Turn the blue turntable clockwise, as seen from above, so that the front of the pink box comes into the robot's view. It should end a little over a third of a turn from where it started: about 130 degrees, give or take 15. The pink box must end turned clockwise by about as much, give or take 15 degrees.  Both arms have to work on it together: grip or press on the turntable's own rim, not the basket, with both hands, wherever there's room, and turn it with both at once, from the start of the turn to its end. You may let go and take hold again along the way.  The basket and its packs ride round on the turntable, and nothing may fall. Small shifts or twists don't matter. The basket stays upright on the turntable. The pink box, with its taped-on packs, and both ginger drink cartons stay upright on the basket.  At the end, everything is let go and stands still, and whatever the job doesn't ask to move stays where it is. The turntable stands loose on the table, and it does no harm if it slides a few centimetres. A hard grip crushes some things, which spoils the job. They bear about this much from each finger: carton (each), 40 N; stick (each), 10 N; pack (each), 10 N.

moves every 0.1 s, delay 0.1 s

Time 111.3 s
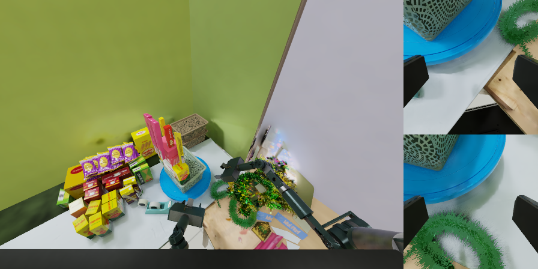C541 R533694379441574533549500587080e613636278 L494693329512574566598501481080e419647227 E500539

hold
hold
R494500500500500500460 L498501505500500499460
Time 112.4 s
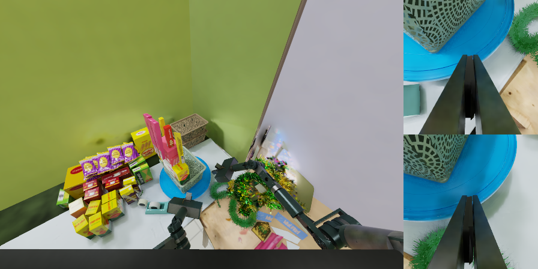C541 R525695379442574533549500587000e606636280 L491696337512574566598500482000e418648233 E500539

R494503500 L498503506
R493507501 L498506508e493501510
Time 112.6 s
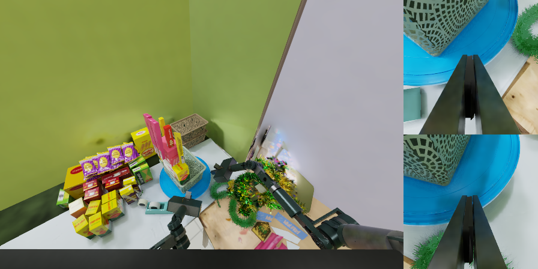C541 R523696379441574533549501587000e605636280 L491696340512574566598500482000e418648235 E500539

R492507500 L497507508e493501512
R493505500 L497506508
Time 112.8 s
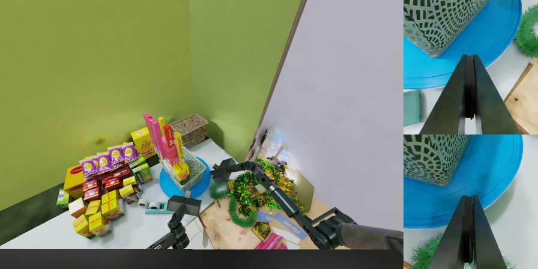C541 R521698379441574533550501587000e603635280 L490698341512574566598500482000e417648237 E500539

R494505500 L498505506
R496503500 L499502504
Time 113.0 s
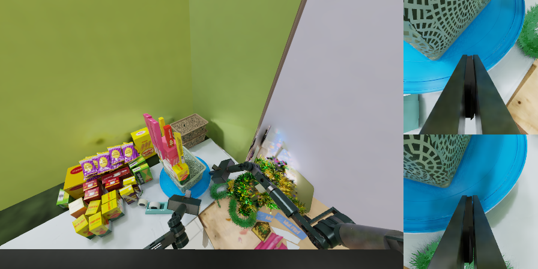C541 R520699379441574533550501587000e602635280 L490699343512574566598500481000e416648238 E500539

R498503500 L500504502
R499505500 L500506501
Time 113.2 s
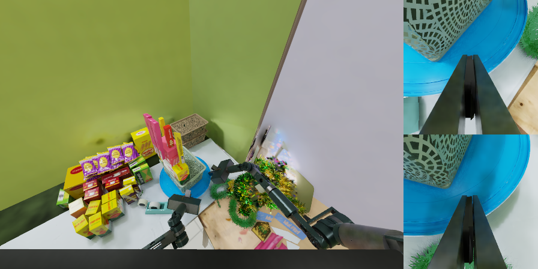C541 R519700379441574533550501587000e602635281 L490700343512574566598500481000e416648238 E500539

R499506500 L499505501
R498505500 L499505502
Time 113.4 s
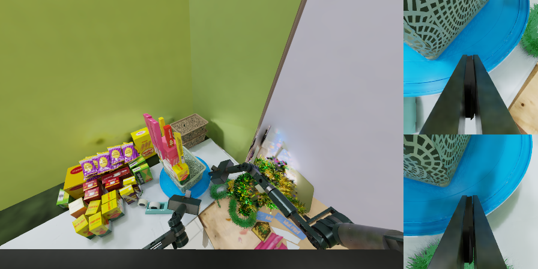C541 R519701379442574533549500587000e601635281 L490701343512574566598500481000e416648239 E500539

R498504500 L499505502e495500505
R499504500 L500504501e495500506
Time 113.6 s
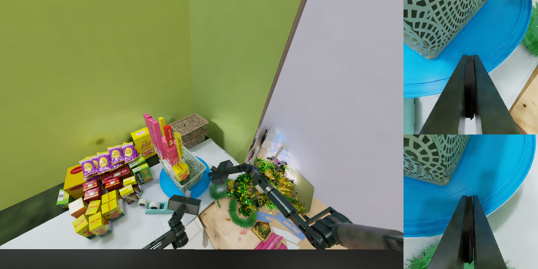C541 R519702379442574533549500587000e601635281 L489703344512574566598500482000e416648239 E500539

R499504500 L500503502
R499503500 L500503502
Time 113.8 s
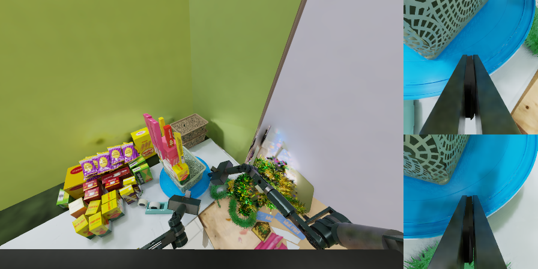C541 R518703379442574533549500587000e600635281 L489703344512574566598500482000e415648240 E500539

R499503500 L500503501
R499503500 L499503501
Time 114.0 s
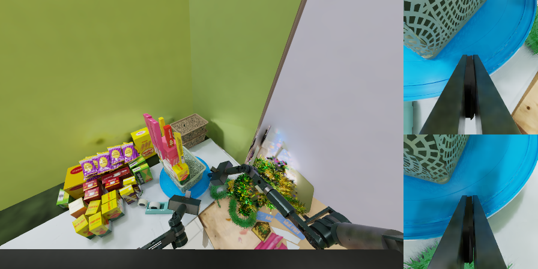C541 R518704379442574533549500587000e600635281 L489704344512574566598500481000e415648241 E500539

R499503500 L499503501
R499502500 L500503501
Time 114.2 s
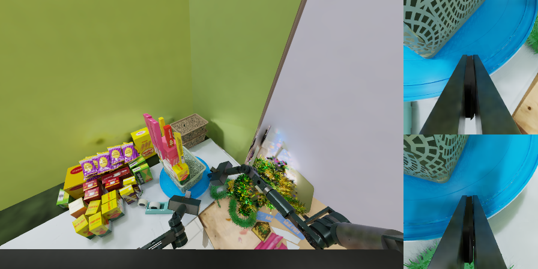C541 R518705379442575533549500587000e599635281 L489705344512574566598500481000e415648241 E500539

R500503500 L500503500
R500503500 L500503500
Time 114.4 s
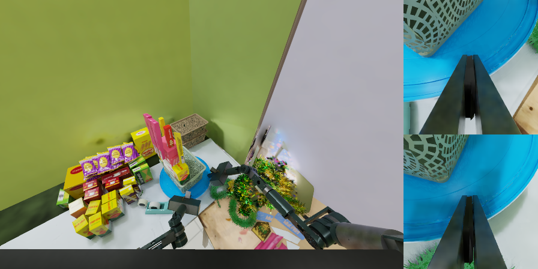C541 R518705379442574533549500587000e599635281 L489706344512574566598500481000e415648241 E500539

R500503500 L500503501
R500503500 L500503501
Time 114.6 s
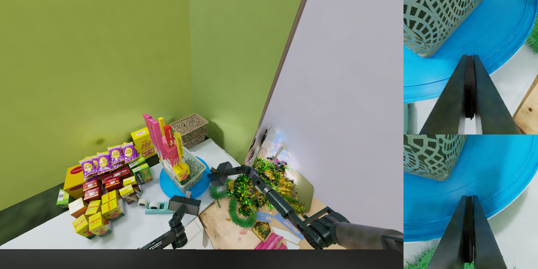C541 R518706379442574533549500587000e599635281 L490706344513574566598500481000e415648241 E500539

R500504500 L499504500
R500503500 L498503500
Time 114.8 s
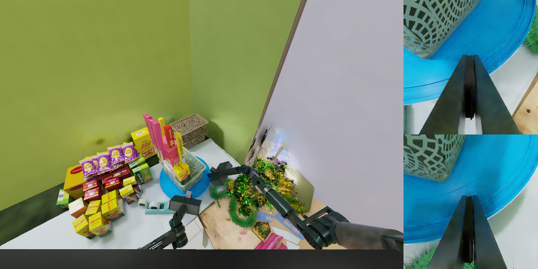C541 R518706380441574533550500587000e599635281 L491706345514574566598499481000e415648241 E500539

L498502500
L498502500
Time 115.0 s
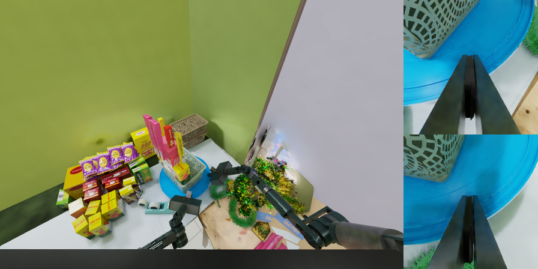C541 R518706381441574534550500587000e598635281 L491706345514573567598499481000e415648241 E500539

L498501500
L498501499
L498502500
L498502500
L498502500
L498502500
L498501500
L498502500
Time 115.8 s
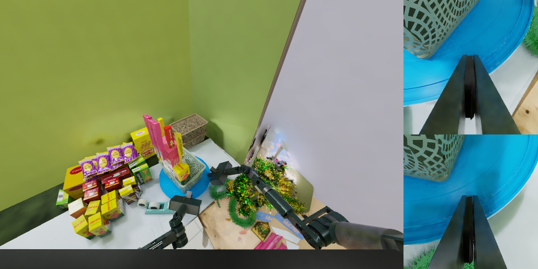C541 R517706380441574534550500587000e598635281 L491706345514573567598499481000e415648241 E500539

L498502499
L498501500 B502499506
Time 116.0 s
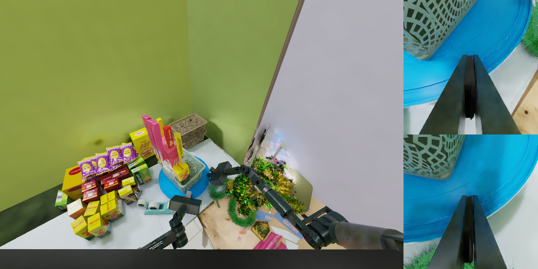C541 R517706380441574533549500587000e598635281 L491706345514573567598499481000e415648241 E500539

L498502500
L498502500
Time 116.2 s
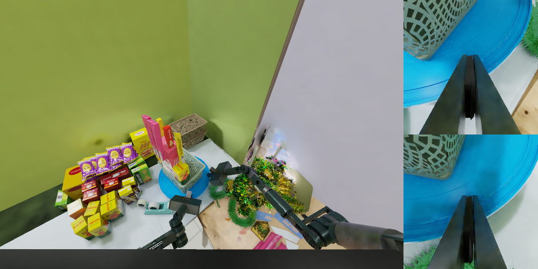C541 R517706380441574533549500587000e598635281 L491706345514573567598499481000e415648241 E500539

L498501500
L498501499
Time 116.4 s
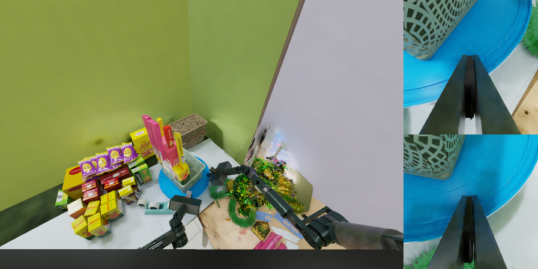C541 R517706380441574533549500587000e598635281 L491706345514573567598499481000e415648241 E500539

L498502499
R499499500 L498502500
R499499499 L496501500
R499499497500501500500 L495501499500501500500
R499500494500502500500 L492502498
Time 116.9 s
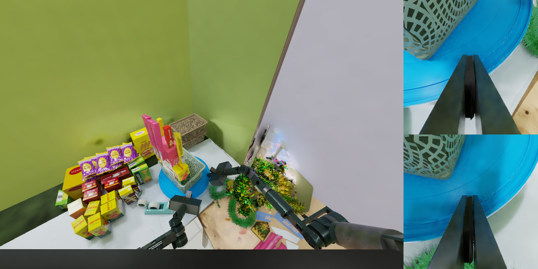C541 R517706380441574533550500587000e598635281 L490706345514573567598499481000e414648241 E500539

R498500492500502500500 L489502498500502501500
R498500489500503500500 L487501498500503501500
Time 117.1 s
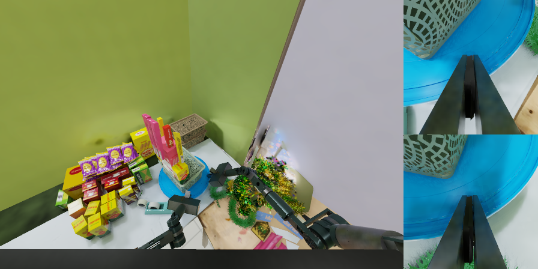C541 R517706378442574534551500586000e599636279 L489706345515573567598499479000e412648241 E500539

R497500487500504500500 L485501498499503500500
R496500486500504500500 L485501498499503500500
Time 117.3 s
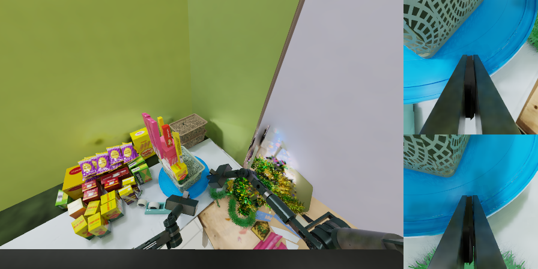C541 R516706376443574536554500584000e599637276 L486706345516573566597499477000e409648241 E500539

R497500489 L488501499
R496500490500502500500 L488501499500502501500
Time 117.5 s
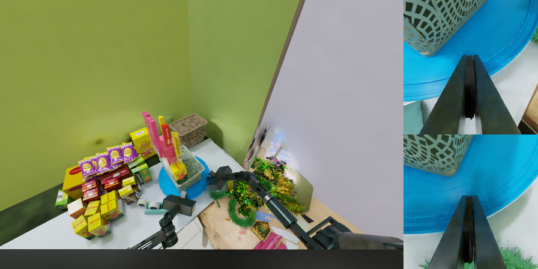C541 R516706373444574538556500583000e600639273 L483706344518573566597499475000e406648240 E500539

R496500488500504500500 L486501500500503501500e490500492
R495500486500504500500 L484501500500503501500e489499491
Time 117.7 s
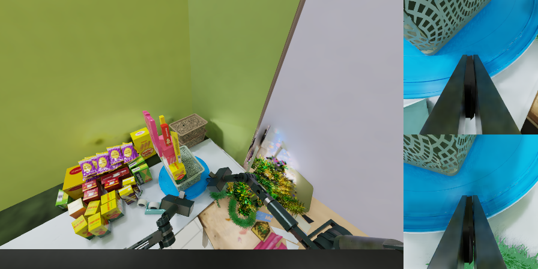C541 R515706372444574538557500582000e600640272 L482706344518573565597499474000e404648240 E500539

R495500490 L488501499500502500500
R495499491500502500500 L488502500500502500500
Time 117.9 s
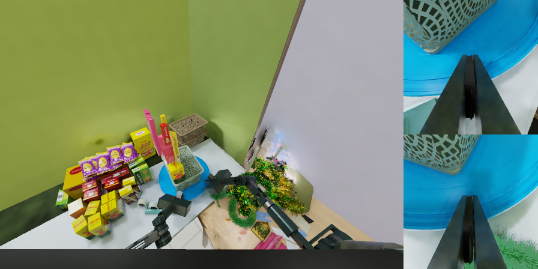C541 R514706369446574540560500580000e599641268 L478706344520573565596499471000e401648238 E500539

R494499489500504500500 L486501501500503500500
R493500487500504501500 L485501501500503501500
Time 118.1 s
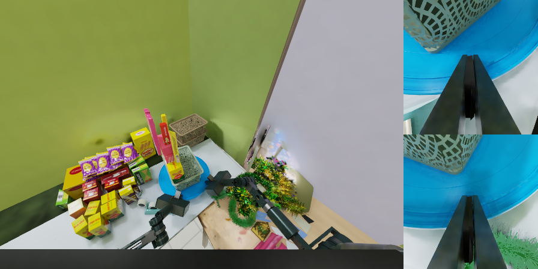C541 R513706367447574541562500579000e599642265 L476706345522573565595499469000e398648238 E500539

R495500490 L488501501500502501500
R494500491500502500500 L489501502500503500500
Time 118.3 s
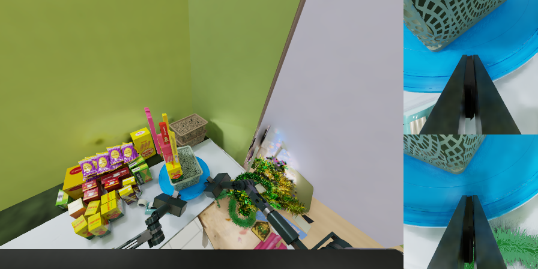C541 R512706365448574543563500577000e598643263 L474706345523573564595499468000e395648239 E500539

R492500490500504500500 L486501503500503500500
R491500488500504500500 L484501503500503501500e487497500
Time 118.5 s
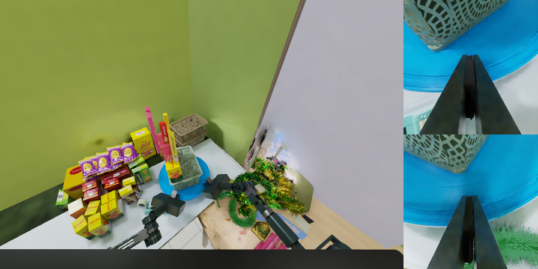C541 R511706362449574544565500576000e597643260 L471706345525573564594499465000e391647239 E500539

R494500491 L488502502e492498500
R493499491500502500500 L489501503499502500500
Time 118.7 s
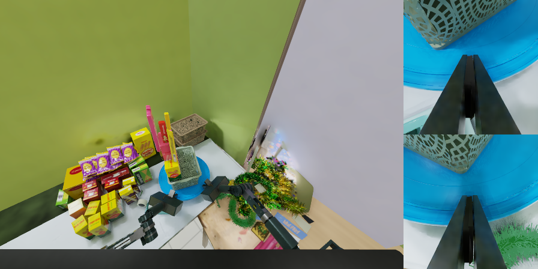C541 R509706360450574546567500574000e595644257 L468706346526573563593500463000e388646240 E500539

R492499490500504500500 L488501504499503500500
R490499489500504501500 L485501505500503501500
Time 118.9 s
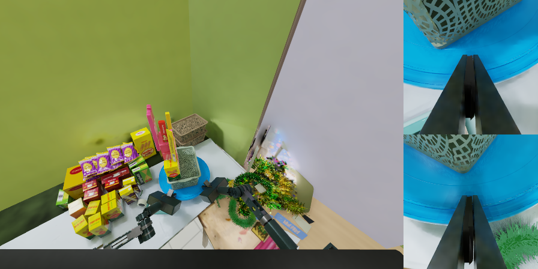C541 R508706359451574546568500573000e594644256 L467706346527573563592499462000e387646240 E500539

R493500492 L489501504
R492500493500503500500 L489501505500502501500
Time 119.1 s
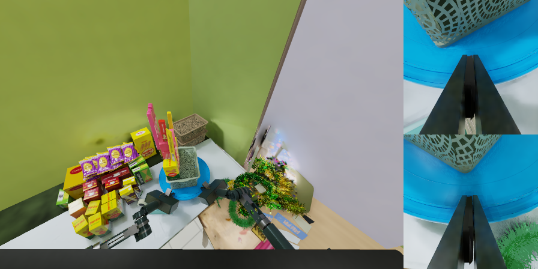C541 R506706356452573548571500571000e591645252 L464706348528573562591499459000e382645242 E500539

R490499492500504500500 L489500505500503500500
R489500490499504500500 L486501506500503500500
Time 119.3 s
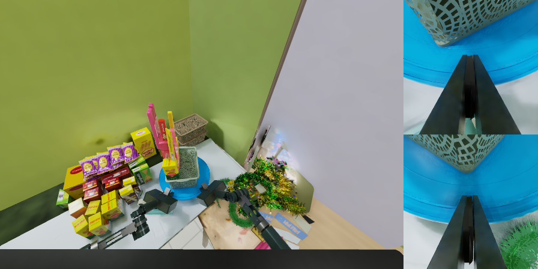C541 R505706355453573549572499570000e590645251 L463706348529573562591499458000e381644243 E500539

R493500493 L490502505
R491499493500503501500e497499496 L491501505500502501500
